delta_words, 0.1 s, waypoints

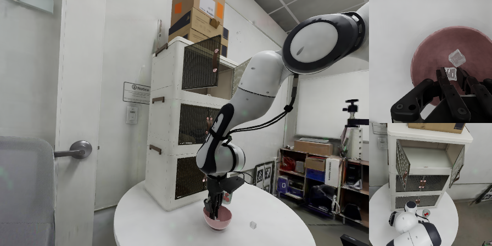R 154 406 627, 2 100 -3, -67 -1 -74, 24. Camera 442, 0 2 100, 100 -7 0

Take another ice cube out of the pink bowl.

R right 1 down 7 away 3 tipaway 2 tipleft 1 close 24
